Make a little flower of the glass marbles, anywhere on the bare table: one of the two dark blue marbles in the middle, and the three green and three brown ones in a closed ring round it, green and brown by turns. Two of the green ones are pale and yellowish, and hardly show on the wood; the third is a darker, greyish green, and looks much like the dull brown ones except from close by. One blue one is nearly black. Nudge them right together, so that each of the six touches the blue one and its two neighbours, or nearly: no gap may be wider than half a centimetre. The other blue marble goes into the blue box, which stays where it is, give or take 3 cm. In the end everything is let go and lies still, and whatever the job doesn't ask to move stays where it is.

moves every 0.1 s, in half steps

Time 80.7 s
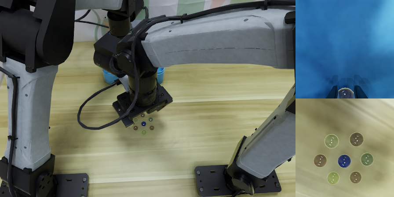C558 R502625313501600501584499554082 L484636364498600499595501468013

L504502495
L503502496
L503502496
L504502498
L505502497
L505502497
L504502498
L504502495
L503502496
L504502498
L505502497
R501520502500500500496 L505502497
R501534502 L504502498
R506536499 L504502498
R506530499 L505502497
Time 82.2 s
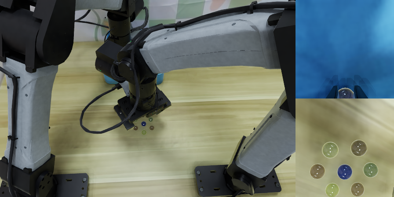C558 R501630313500600501584499554078 L484636364498600499595501468013

R504524503 L505502497
R504522503 L504502498
R504518503 L505502497
R504516503 L505502497
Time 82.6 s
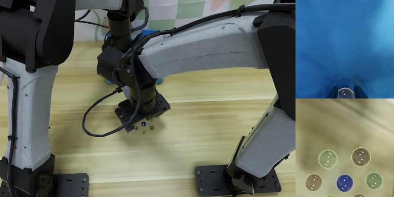C558 R501633313500600501584499554078 L484636364498600499595501468013

R504516503 L504502498
R504516503 L504502498
R504518503 L505502497
R504512503 L505502497
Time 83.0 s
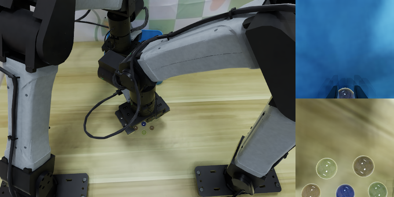C558 R502636313500600501584499554078 L484636364498600499595501468013

R504506503 L504502498
L504502498
L505502497
L504502498
L504502498
L505502497
L505502497
L504502498
L504502498
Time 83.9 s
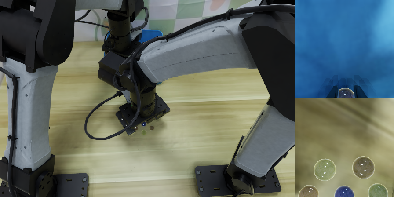C558 R502637313501600501584499555078 L484636364498600499595501468013

L505502497
L505502497
L504502498
L505502497
L504502498
L504502498
L504502498
L505502497
L504502498
L504502498
L504502498
L505502497
L504502498
L504500498
L504500498
R500498500500500500494 L504500498500500500517
R500498500500500500494 L504500498500500500517
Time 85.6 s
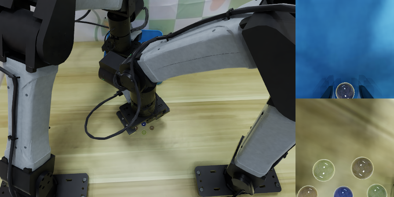C558 R502637313501600501584499554074 L484636364498600499595501468024

R500498500500500500488 L504500498500502500510
R498498501500500500488 L504500498
R498498501500500500488 L504500498
R498498501500500500488
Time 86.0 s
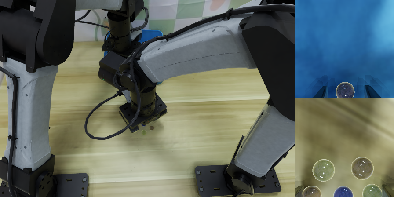C558 R502637313501600501584499554059 L484636364498600499595501468029

R498498501500500500488
R498498501500500500490
R498498501500500500494
hold
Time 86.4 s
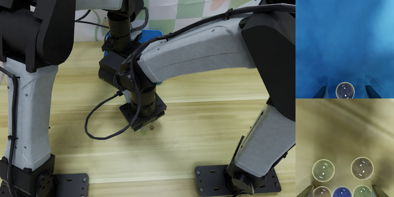C558 R502637313501600501584499554044 L484636364498600499595501468029

hold
hold
hold
R499500498500500500534 L504492507502500499500
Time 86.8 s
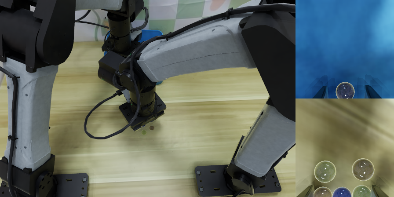C558 R501637313501600501584499554052 L484636363498600498595501468029

R499500498500500500534 L506482515505500497500
R502500499500500500516 L506458515505500497500
L506434515505500497500
R501500497500468500500 L510408518507500496500
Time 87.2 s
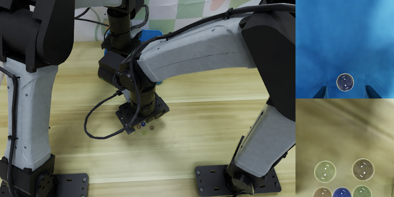C558 R501637313501600501583499555077 L484632363498600497595501468029

R501500497500434500500 L511392519511500494500
R502500499500424500500 L510398522512500493500
R502500499500400500500 L494402519518488495531
R502500499500382500500 L480404513522478495531
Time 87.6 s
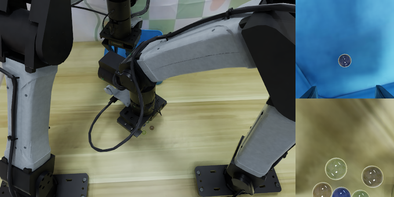C558 R501637313500600501557499582077 L484624364498600497595501469053

R502500499500376500500 L454410507524470494514
R502500499500382500500 L430418502522468495500
R502500499500396500500 L419438499519468497500
R502500499500426500500 L442456502515478499500
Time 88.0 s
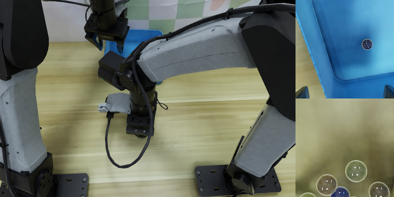C558 R501637314499600500505500600077 L475616364500600504598501482060

R503500501502456499494 L453466498513480499500
R503500501502476499494 L458468498513480499500
R503500501502488499488 L454464500513478499500
R503500501500494500488 L456462504515480499500
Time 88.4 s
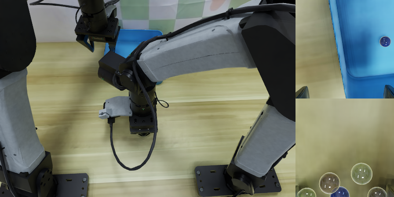C558 R501637314499600500492500600064 L470616363500600506599501490060

R502500499500496500488 L463464504515482499500
R503500501502498499488 L473466501512486500500
R502500499502498499488 L476466502513484499500
R502500499502500499492 L474468503514482501500
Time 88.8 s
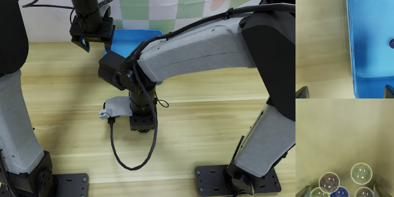C558 R501637314499600500491500600048 L467615363500600507600501494060

L469466501516478500500
L469466501516476500500
L474466503513480499500
L481466503512484500500
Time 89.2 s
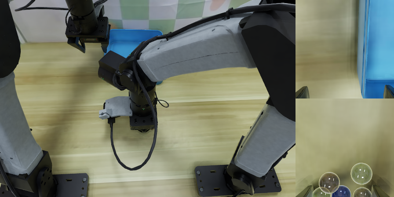C558 R501637314499600500491500600045 L464615362499599510600501502060

L484468504512488500500
L487468505512492500500
L487468505510492501500
L487468505510494501500
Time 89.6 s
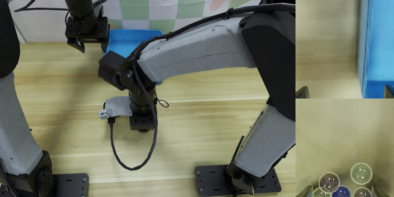C558 R501637314499600500491500600045 L464615362499599511600501503060

R502500499500500500533 L487468505510494501500
R502500499500500500533 L489468504510494501500
R502500499500500500515 L489468504510494501500
L489468504509494500500
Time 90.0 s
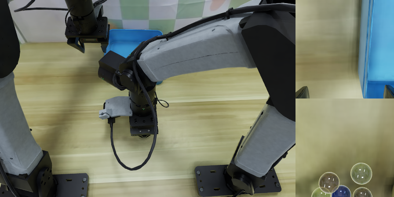C558 R501637314499600500491500600077 L464615362499599511600501504060

L489468504509494500500
L489468504511494499500
R502500499500462500500 L489468504511494499500
R502500499500424500500 L489468504509494500500
R502500499500392500500 L489468504509494500500
R502500499500376500500 L489466506511494499500
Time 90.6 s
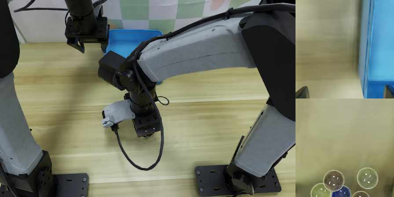C558 R500637314499600499460500591077 L464615362499599511600501504060

R502500499500368500500 L489468506511494499500
R502500499500364500500 L489468506509494500500
R502500499500402500494 L489468504509494500500
R502500499500438500494 L489468506511494499500
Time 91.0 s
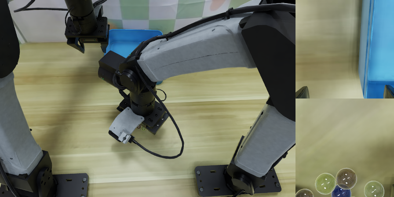C558 R500637314500600499419500559074 L464615362499599511600501504060

R502500499500468500488 L489468506509494500500
R501500497500482500488 L489466504509494500500
R501500497500490500488 L489466506511494499500
R502500499500494500488 L489466506511494499500
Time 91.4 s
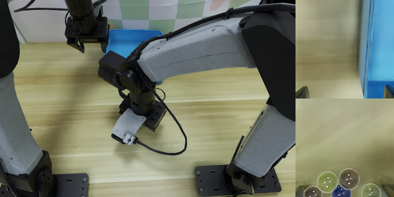C558 R500637314500600499413500549055 L464615362499599511600501504060

R502500499500496500488 L489468506509494500500
R502500499500496500491 L491468505509494500500
R502500499500496500495 L491468505511494499500
L489466506511494499500
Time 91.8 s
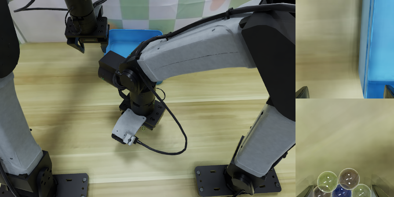C558 R500637314500600499413500549043 L464615362499599511600501504060

L491468505509494500500
L491466505509494500500
L489466506511494499500
L489466506511494499500
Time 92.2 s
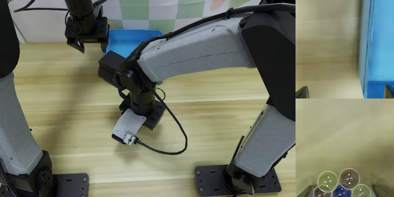C558 R500637314500600499412500548043 L464615362499599511600501504060

L491466505509494500500
L491468505509494500500
L489466506511494499500
L489466506511494499500
L491466505509494500500
L491468505509494500500
L489466506511494499500
L489468506511494499500
L491468505509494500500
L490468503509494500500
L489466506511494499500
L489468506511494499500
L491468505509494500500
L491468505509494500500
L489466506511494499500
L489466506511494499500
L491468505509494500500
L491468505509494500500
L489466506511494499500
L489466506511494499500
L491468505509494500500
L491468505509494500500
L489466506509494500500
L489468506511494499500
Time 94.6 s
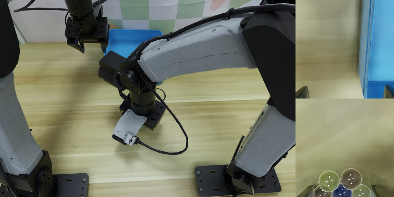C558 R500637314500600499412500547043 L464615362499599511600501504060

R500500500498500501514 L489466506511494499500
R500500500498500501514 L491468505509494500500
R499500498500500500507 L489468506509494500500
L489468506509494500500
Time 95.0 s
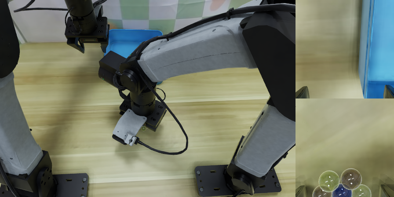C558 R501637313500600499412500547057 L464615362499599511600501504060

L489466506511494499500
L489466506511494499500
R500500500498528501500 L491468505509494500500
R500500500498558501500 L491468505509494500500
R499500498498582501500 L491468505511494499500
R499500498498594501500 L491466505511494499500
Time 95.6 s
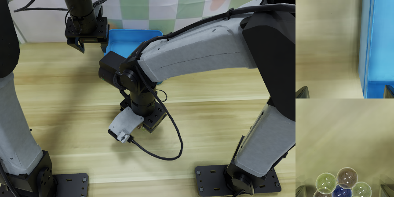C558 R501637314500600499426500567057 L464615362499599511600501504060

R499500498498572501495 L491468505509494500500
R499500498500546500495 L491468505509494500500
R499500498500524500492 L489466506509494500500
R499500498498514501492 L489468506509494500500
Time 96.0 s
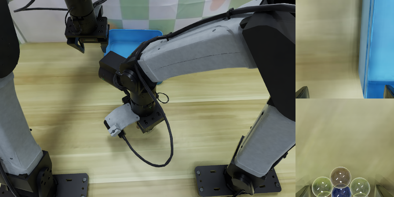C558 R501637314500600500443500582048 L464615362499599511600501504060

R500500500498508501492 L489468506511494499500
R499500498498506501492 L489466506511494499500
R499500498498504501495 L490468503509494500500
L491468505509494500500
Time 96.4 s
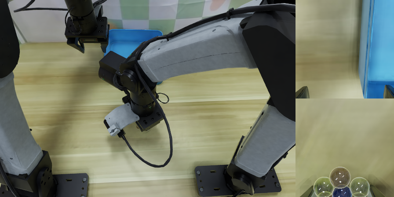C558 R501637314500600500444500583039 L464615362499599511600501504060

L491468505509494500500
L491468505509494500500
L489466506511494499500
R499500498500502500518 L489468506509494500500
R499500498500502500518 L491470505509494500500
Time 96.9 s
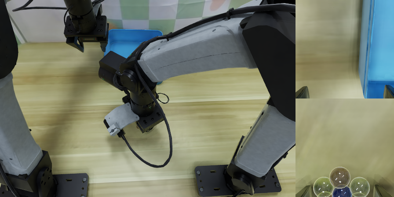C558 R501637314500600500445500583052 L464614362499599512600501504060

R499500498500502500509 L493474504507496501500
L493474504507496501500
L493474504507496501500
L493474504507496501500
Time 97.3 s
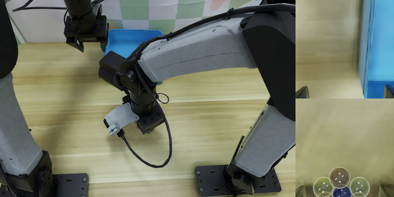C558 R501637314500600500445500584057 L464614362499599512600501505060

R499500498500540500500 L493474504507496501500
R499500498498578501500 L491474505507496501500
R500500500498612501500 L491474505507496501500
R500500500498628501500 L493476504507496501500
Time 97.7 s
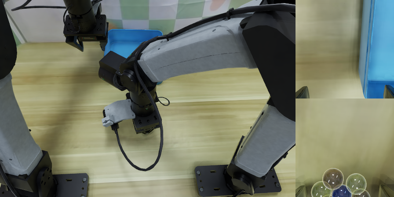C558 R501637314500600500478500597057 L463614362499599513600501505060

R499500498500636500500 L493480504507496501500
R499500498500640500500 L495482503507496501500
R499500498500602500495 L495484503
R500500500500562500495 L495486503
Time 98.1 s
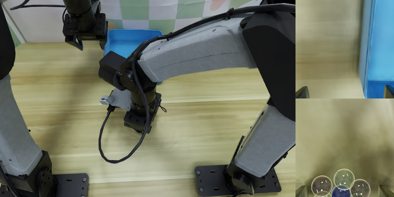C558 R502637314500600501536499593053 L463613362498599514600501506060

R500500500500530500492 L495488503
R500500500500514500492 L495488503
R500500500500506500492 L495488503
R500500500500504500492 L495488503
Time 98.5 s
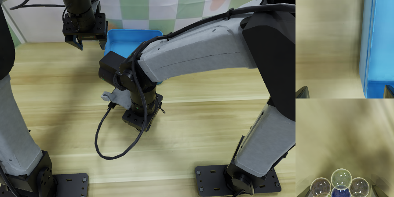C558 R502637314500600501544499590042 L463612363498599514600501506060

R500500500500502500495 L496490502
L496492502
hold
hold
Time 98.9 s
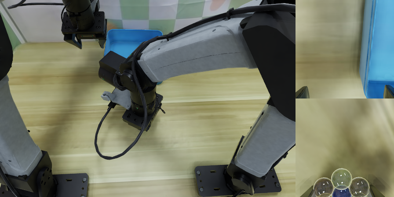C558 R502637314500600501545499589039 L463611363498599515600501506060

hold
R499500498500500500518
R500500500500500500518
R500500500500500500509
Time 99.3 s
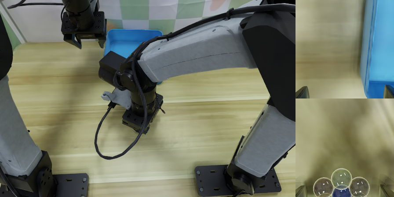C558 R502637314500600501545499589056 L463611363498599515600501507060

hold
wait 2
R500500500500540500500
R500500500500580500500
R500500500500612500500
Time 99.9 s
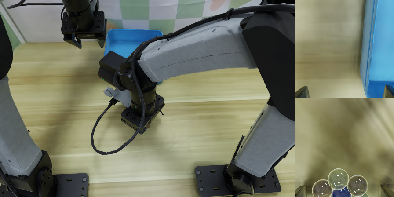C558 R502637314501600501562498578056 L463611363498599515600501507060

R500500500500628500500
R500500500500636500500
R500500500500640500500
R500500500500602500495
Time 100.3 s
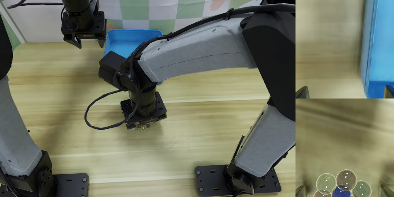C558 R502637313502600501595498532056 L463611363498599515600501507060

R500500500500562500495
R500500500500530500492
R501500502500516500492
R501500502500508500492
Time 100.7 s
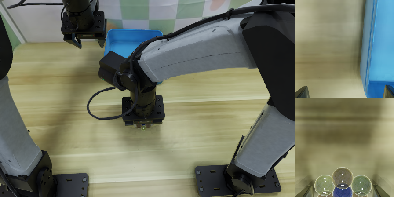C558 R502637312501600500600499507044 L463611363498599515600501507060

R501500502500504500492
R501500502502502499495
hold
hold
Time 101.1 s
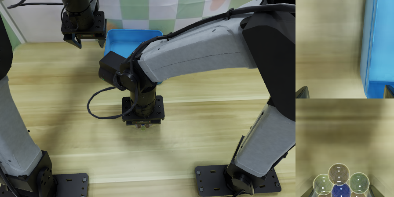C558 R502637312501600500600499506038 L463611363498599515600501507060

hold
hold
R501500502502500499520
R501500502502500499520
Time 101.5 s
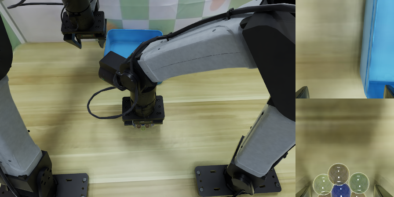C558 R502637312501600500600499506053 L463611363498599515600501507060

R502500504502500499510
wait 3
R493490508504498503500
R486482512505498504500
R486460512505498504500
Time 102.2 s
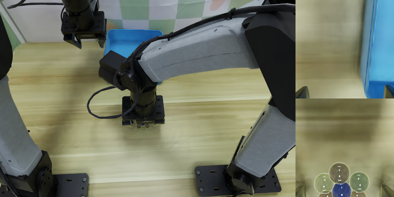C558 R502636312501600500600499505058 L463611363498599515600501507060

R488440511
R485428510505498504512
R485428510506498506512
R490428503505498504506
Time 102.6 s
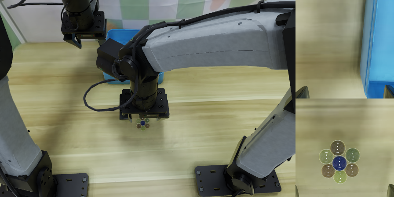C558 R503626312502600500600498505070 L463611363498599515600501507060

R494424497504500503500
R488432495
R483444494505500504500
R485464497
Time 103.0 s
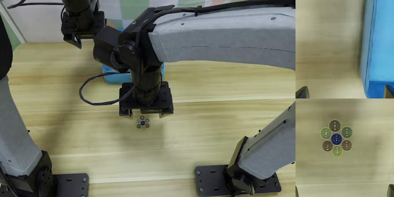C558 R503618310502600500600498505070 L463611363498599515600501507060

R486478503
R488484507
R488486507
R488486507
R488486507
R488486507
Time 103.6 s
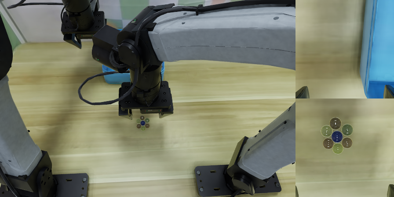C558 R503617309502600500600498505070 L463611363498599515600501507060

R488486507
R491490505
R495494503
hold
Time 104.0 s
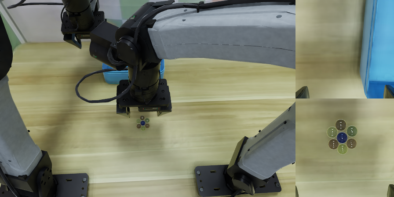C558 R502616310501600501600499505070 L463611363498599515600501507060

hold
hold
hold
hold
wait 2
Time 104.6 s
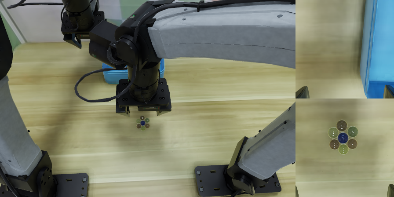C558 R502615310501600501600499505070 L463611363498599515600501507060

hold
hold
hold
hold
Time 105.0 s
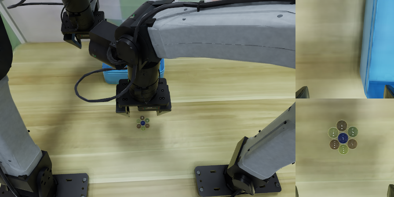C558 R502615310501600501600499505070 L463611363498599515600501507060

hold
hold
hold
hold
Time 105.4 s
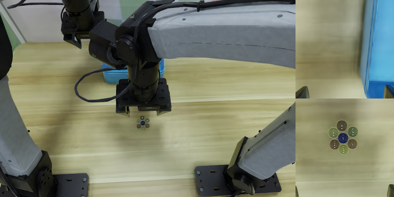C558 R502615310501600501600499505070 L463611363498599515600501507060

hold
hold
hold
hold
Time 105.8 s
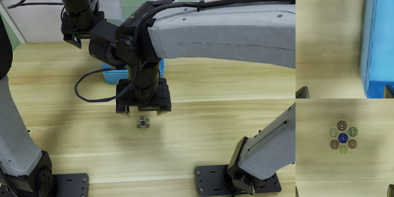C558 R502615310501600501600499505070 L463611363498599515600501507060

done
